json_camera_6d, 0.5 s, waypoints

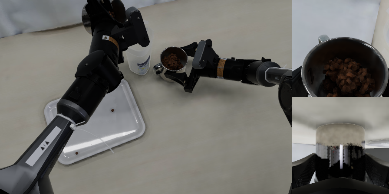R 84 -101 808, -86 -16 49, -36 87 -33, 79. L -86 -190 652, -3 -67 75, 29 71 64, 79. Camera 773, 0 -35 -94
{"right": {"position": [0.084, -0.101, 0.808], "rotation": [0.375, 0.460, 0.805, -0.358, 0.873, -0.332], "gripper": 0.079}, "left": {"position": [-0.086, -0.190, 0.652], "rotation": [0.958, -0.234, -0.167, 0.286, 0.709, 0.645], "gripper": 0.079}}

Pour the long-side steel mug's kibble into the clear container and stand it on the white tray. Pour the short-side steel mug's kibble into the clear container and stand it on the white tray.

{"right": {"position": [0.085, -0.100, 0.808], "rotation": [0.379, 0.471, 0.797, -0.358, 0.868, -0.343], "gripper": 0.055}, "left": {"position": [-0.066, -0.188, 0.657], "rotation": [0.990, -0.023, 0.141, -0.083, 0.711, 0.698], "gripper": 0.055}}
